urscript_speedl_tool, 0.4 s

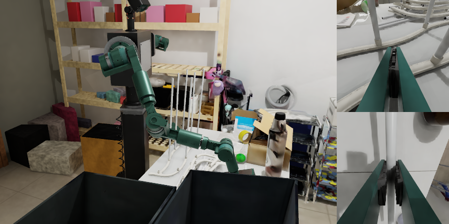R 318 753 902, 32 95 -7, 91 -32 -27, 10. L 76 786 1574, 61 35 -71, -76 0 -65, 0. Base. Head -15 58. Camera 821, 0 34 94, 100 0 0

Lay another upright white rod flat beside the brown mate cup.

speedl(in_tool([-0.004, -0.016, 0.111, -0.01, -0.06, -0.02]), a=5) # right
rq_move(182) # right
speedl(in_tool([0.001, 0.003, -0.001, 0.00, 0.00, 0.00]), a=5) # left
rq_move(255) # left
set_base([0.000, 0.000, 0.000])
set_head([0.00, 0.00])
